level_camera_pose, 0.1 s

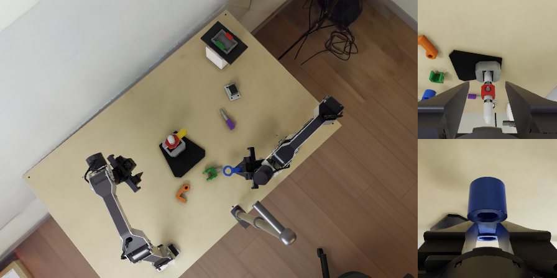R 124 1416 140, -67 74 -3, 9 4 -100, 22. L -279 1316 138, 37 87 33, -66 0 75, 54. Camera 1495, 0 98 19, 100 0 0
R531854285433574497509504400022 L430829285537587533434500575054

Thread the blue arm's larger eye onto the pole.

R531837290430571503497501400005
